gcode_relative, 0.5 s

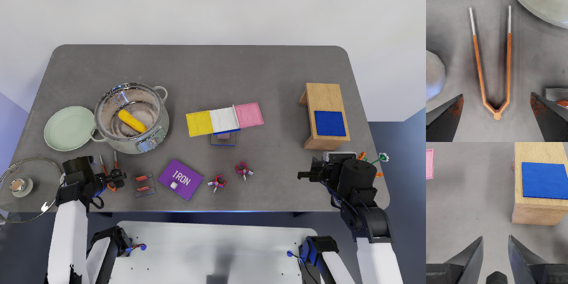R 247 -287 201, 77 3 -64, 4 -100 0, 24. L 200 372 66, 40 13 -91, 31 -95 1, 65. Camera -2 10 855, 41 1 -91, 4 -100 0

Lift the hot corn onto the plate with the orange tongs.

T1 G91 G1 X0.0 Y0.0 Z0.0 A0.0 B0.0 C0.0 S24.4
T2 G91 G1 X9.5 Y-0.6 Z-43.7 A0.2 B0.1 C1.8 S61.7
